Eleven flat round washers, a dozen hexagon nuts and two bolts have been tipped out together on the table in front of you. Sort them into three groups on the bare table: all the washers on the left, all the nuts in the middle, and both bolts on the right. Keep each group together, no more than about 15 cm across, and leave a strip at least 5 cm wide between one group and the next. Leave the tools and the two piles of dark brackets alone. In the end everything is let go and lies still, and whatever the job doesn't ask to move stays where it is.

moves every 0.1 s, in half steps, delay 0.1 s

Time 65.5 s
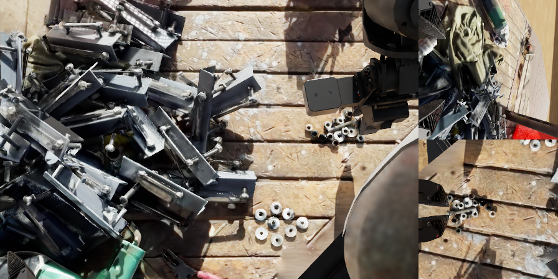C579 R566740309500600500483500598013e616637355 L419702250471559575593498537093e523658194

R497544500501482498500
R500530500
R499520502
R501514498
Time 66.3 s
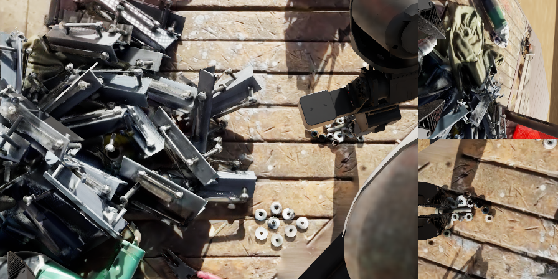C579 R566748310500600500473500596007e613639354 L419702250471559575593498537093e523658194

R501502498500500500494
R501502498500500500494
R501488498
R501476498
R500454500
R496442505
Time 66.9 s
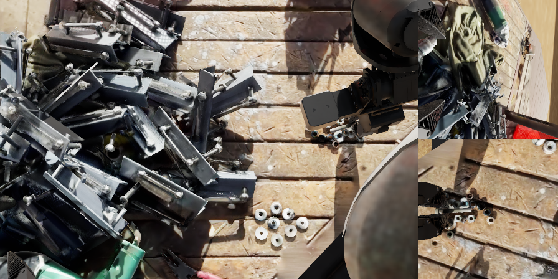C579 R567745309500600500473500596007e613638354 L419702250471559575593498537093e523658194

R495462503
R493486502
hold
hold
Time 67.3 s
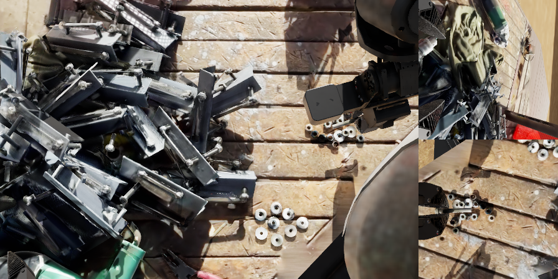C579 R566739310500600500473500596007e615636356 L419702250471559575593498537093e523658194

hold
R508500509500516500494
R520500516500532500494
R542504528500556497494
R551504532498572499494
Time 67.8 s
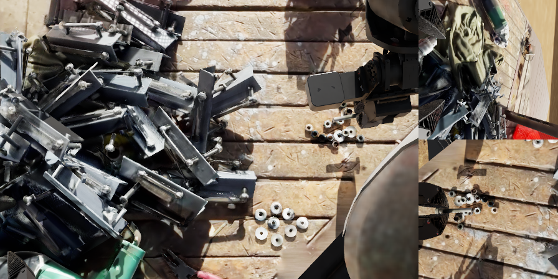C579 R568739312499600500489500599007e620635356 L419702250471559575593498537093e523658194

R560506540500578497494
R563506537500578497494
R562506534498576499494e586462481
R562506534498576499494e577460479
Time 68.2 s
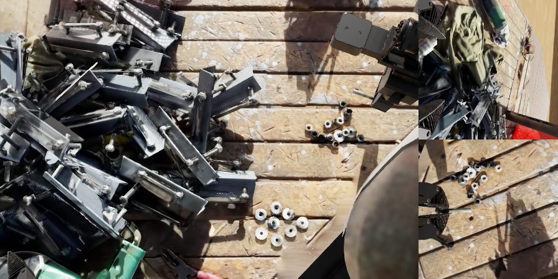C579 R577740320499600500544500590007e637628355 L419702250471559575593498537093e523658194

R551524525500560497494
R540540517500542497494
R523540503498522499494
R511532499498506499494
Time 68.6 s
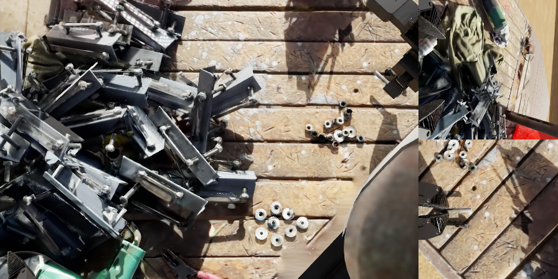C579 R586745325500600500574500567007e646624351 L419702250471559575593498537093e523658194

R500518497500500500514
R501510498500500500506
R501506498
R502504497
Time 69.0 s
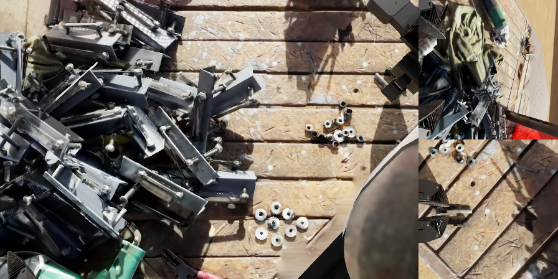C579 R586748326500600500575500566013e646626350 L419702250471559575593498537093e523658194

R502502497
R501502496
hold
hold
hold
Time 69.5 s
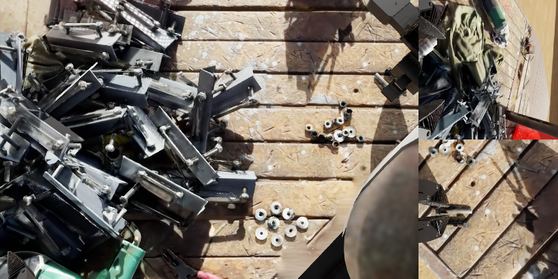C579 R586748325500600500575500566013e646625350 L419702250471559575593498537093e523658194

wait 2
R500482500
R502464501
R462454483500512500487
R424454463500526500487
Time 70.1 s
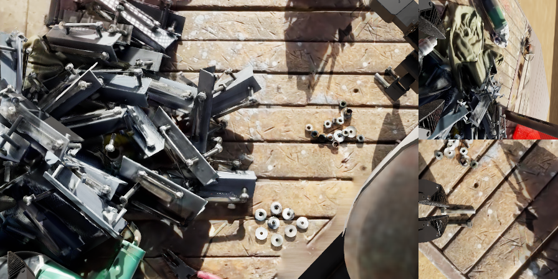C579 R586744325501600500576499565010e646625350 L419702250471559575593498537093e523658194

R399468444498530503492
R407486447499528502500
R445496467499516502500
R481498488
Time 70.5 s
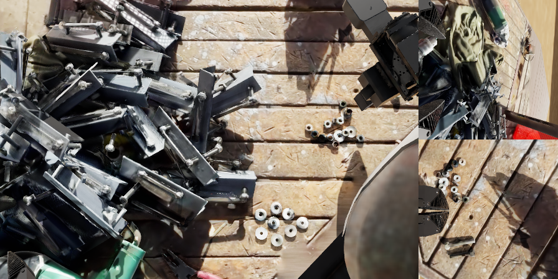C579 R569739316500600501587499549000e641634346 L419702250471559575593498537093e523658194

R502500504
R499500504
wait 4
R500520500
R502542501
R501544498
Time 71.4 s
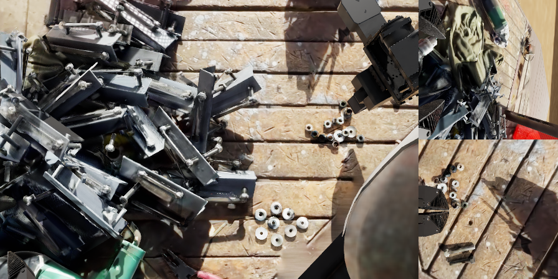C579 R568741316500600500588500548000e639636345 L419702250471559575593498537093e523658194

R502536497
R485522496
R470510497
R458502495
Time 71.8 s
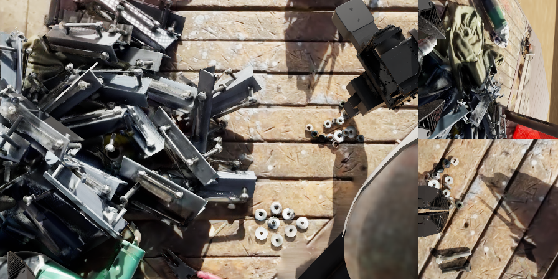C579 R567747316500600500588499548000e637640343 L419702250471559575593498537093e523658194

R460500496
R476484499
R489468501
R501476473
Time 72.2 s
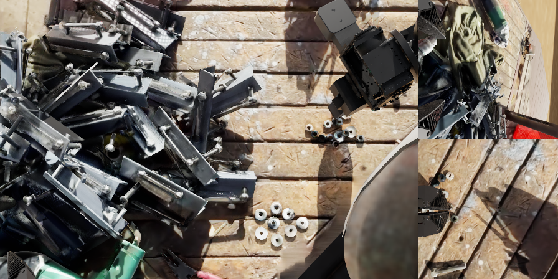C579 R561746315500600500588499548000e633642342 L419702250471559575593498537093e523658194

R506490447
R511514447
R505530474
R507524488
